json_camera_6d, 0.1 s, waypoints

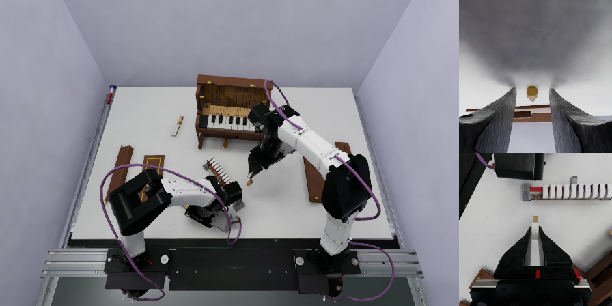R 79 65 913, -13 59 80, -58 -70 42, 9. L -139 201 996, -30 37 88, -39 79 -47, 34. Camera 971, 1 -51 -86
{"right": {"position": [0.079, 0.065, 0.913], "rotation": [-0.806, 0.408, -0.429, -0.577, -0.700, 0.420], "gripper": 0.009}, "left": {"position": [-0.139, 0.201, 0.996], "rotation": [0.869, 0.487, 0.092, -0.393, 0.791, -0.469], "gripper": 0.034}}

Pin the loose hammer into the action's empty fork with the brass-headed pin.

{"right": {"position": [0.080, 0.066, 0.913], "rotation": [-0.807, 0.407, -0.429, -0.577, -0.698, 0.424], "gripper": 0.000}, "left": {"position": [-0.140, 0.201, 0.996], "rotation": [0.869, 0.486, 0.094, -0.393, 0.793, -0.466], "gripper": 0.000}}
